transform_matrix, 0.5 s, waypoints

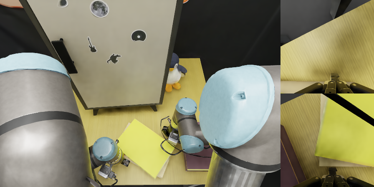R 361 -157 31, -11 5 -99, 44 90 0, 0. L 263 108 31, 9 -4 -100, 44 90 0, 0. Camera 83 -2 918, 53 1 -84, 1 -100 -1
right matrix: -0.891 0.442 -0.107 0.361 0.439 0.897 0.052 -0.157 0.119 -0.001 -0.993 0.031; gripper: 0.000
left matrix: -0.893 0.441 0.088 0.263 0.439 0.898 -0.044 0.108 -0.099 -0.001 -0.995 0.031; gripper: 0.000

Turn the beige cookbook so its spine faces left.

right matrix: -0.792 0.602 -0.101 0.332 0.597 0.799 0.074 -0.161 0.125 -0.002 -0.992 0.030
left matrix: -0.794 0.602 0.077 0.298 0.600 0.798 -0.060 0.108 -0.098 -0.001 -0.995 0.029
